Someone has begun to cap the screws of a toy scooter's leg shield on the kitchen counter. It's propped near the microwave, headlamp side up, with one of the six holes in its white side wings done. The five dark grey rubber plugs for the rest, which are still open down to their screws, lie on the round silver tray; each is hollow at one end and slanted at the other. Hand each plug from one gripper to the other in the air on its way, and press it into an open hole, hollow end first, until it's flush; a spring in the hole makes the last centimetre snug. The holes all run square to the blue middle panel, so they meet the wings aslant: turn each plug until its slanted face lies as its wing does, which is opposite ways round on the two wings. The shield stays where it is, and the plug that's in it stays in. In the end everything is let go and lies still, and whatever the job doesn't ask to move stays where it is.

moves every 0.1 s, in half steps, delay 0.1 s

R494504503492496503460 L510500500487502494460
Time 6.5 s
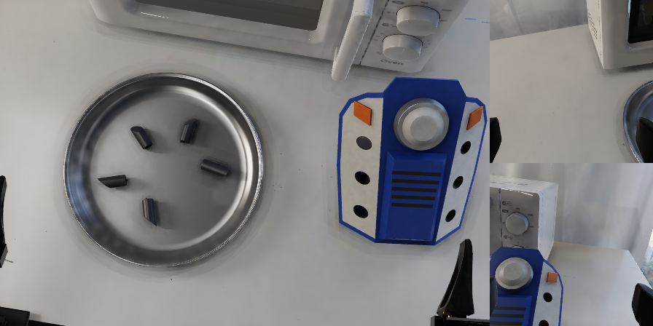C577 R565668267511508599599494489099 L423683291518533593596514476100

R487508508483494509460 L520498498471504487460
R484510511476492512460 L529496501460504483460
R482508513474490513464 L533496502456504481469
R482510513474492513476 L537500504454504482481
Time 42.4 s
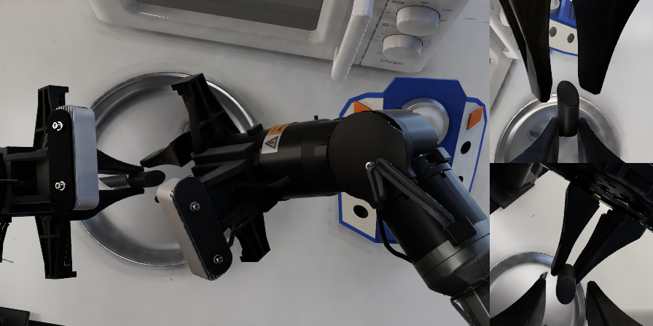C577 R480655283424565506466454582028 L474661283574566512504513401012

R486506498
R484506501
R486506502
R490502502
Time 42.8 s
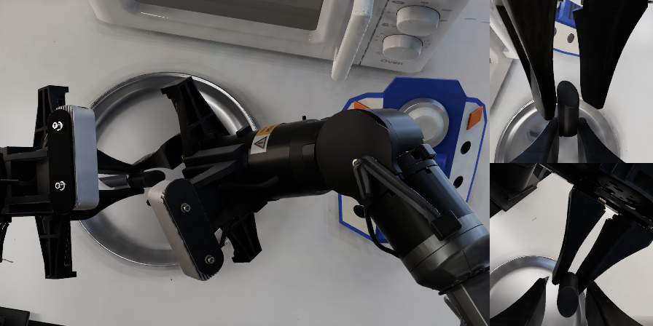C577 R478657283424565504465455582028 L474661283574566512504513401012

R494498501
R498498500
hold
hold
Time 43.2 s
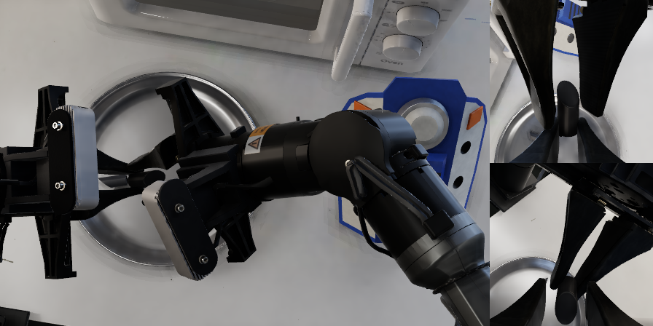C577 R477657283424565504465454582028 L474661283574566512504513401012

R500498502500500500480
R500498502500500500480
R500498500500500500489
hold
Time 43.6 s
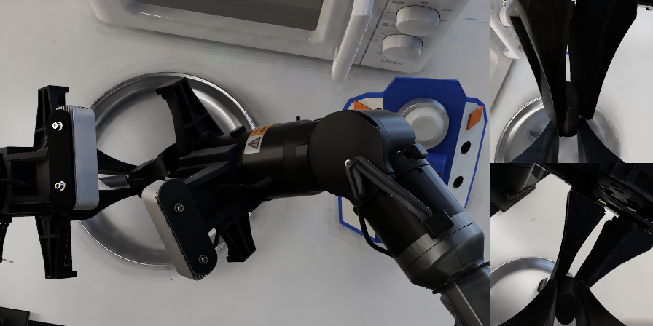C577 R477657283424565504465454582013 L474661283574566512504513401012

hold
hold
R500498500500500500505
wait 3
L500500500500502500522
L500500500500502500522
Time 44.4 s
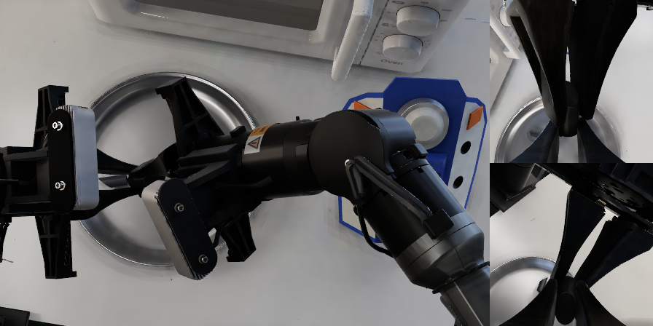C577 R477657283424565504465454582013 L474661283574566512504513401017

L500500500500502500513
hold
hold
hold
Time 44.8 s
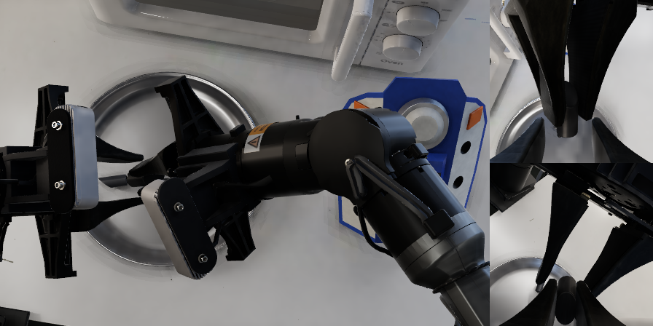C577 R477657283424565504465454582013 L474661283574566512504513401033

R525512494494506491500 L480504502489496504500
R549520487491510481500 L459508507481488507500
R560542481487516472500 L462520515472480513500
R565560478486520466500 L477530518467476518500
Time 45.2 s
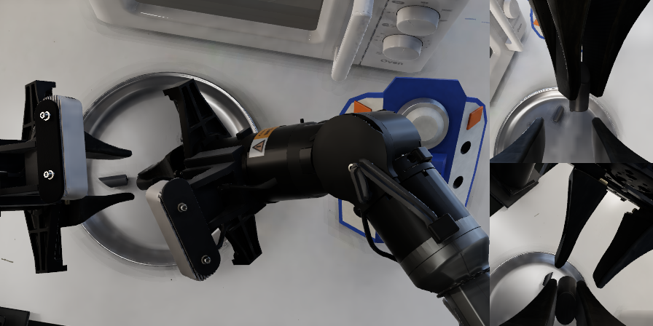C577 R480658282428569505466458584013 L470662284573568511508508401033

R565572478486524464500 L488538524465472520500
R563574477487524464500 L495542529463468523500
R544548484494516475500 L497530519476478516500
R545546490498518476500 L502530520478478516500
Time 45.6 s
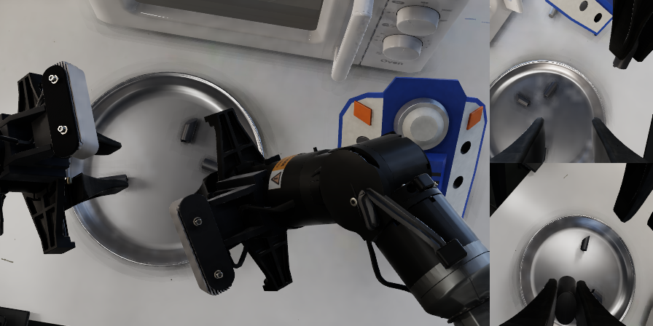C577 R490669278443582505469473591013 L468667287564577506523489403033

R549550491499522474500 L502532524479476518500
R539540493500518478500 L504526522484478515500
R548542494502518475500 L505530526485474517500
R556546494505520473500 L507534529485472519500
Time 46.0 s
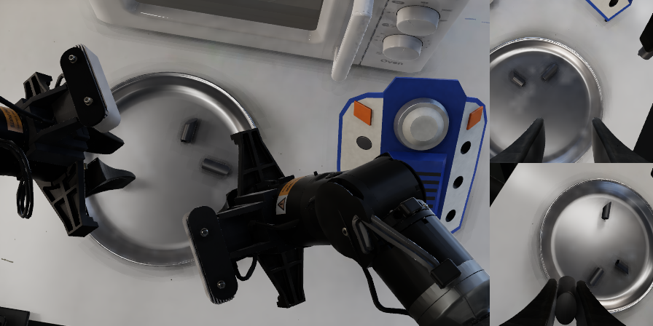C577 R498677276457590508475480595013 L468673290555583503536479409033

R546536496504518479500 L505526528488476514500
R553538499508520476500 L507532529489474516500
R559540498512522474500 L510536531487470521500
R547530500511518480500 L509528527493476516500
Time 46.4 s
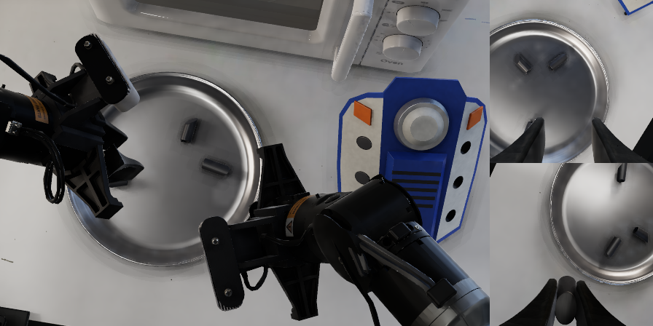C577 R505683274469594512482482597013 L469678293548588501549475416033

R553532503513518479500 L509532529493472517500
R560534504516520477500 L512538532493468519500
R572536504524524473500 L517548538492460524500
R576536507528524473500 L517554540492458526500
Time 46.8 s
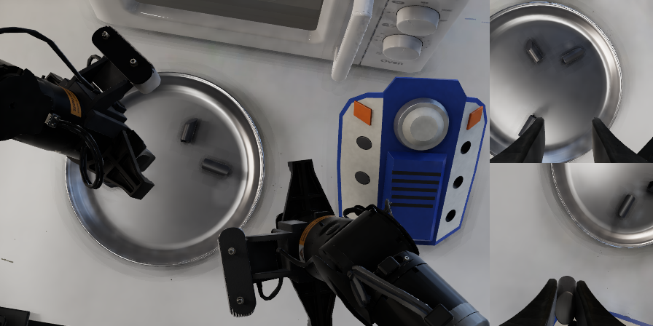C577 R514689273484597520491479597013 L471684296537593501564475428033

R571528510533520478500 L521556539496456525500
R565524513535516482500 L523556541500456524500
R555516515536512487500 L529558539504456524500
R547512514537510491500 L531558539508454523500
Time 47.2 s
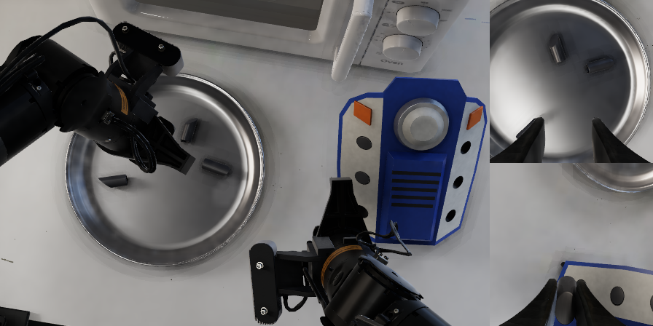C577 R527695273503593537499463593013 L475696301520598503585484450033

R535508512534504498500 L533556535510458521500
R522506510531500501500 L530548531513464516500
R514504508525498502500 L529540527512472512500
R507500507517496503500 L522524522511482506500
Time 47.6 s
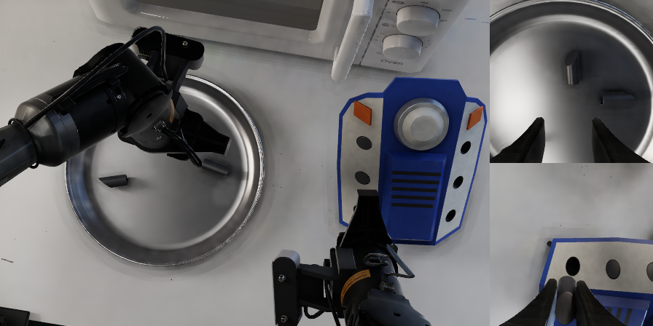C577 R532697274506585552500448586013 L479706305507599508595496469033

R504506511511496502500 L515520518509490503500
R502512514507496503500 L510516512508496499500
R502516514 L510516510508500499500
R504520513 L507518507506502499500
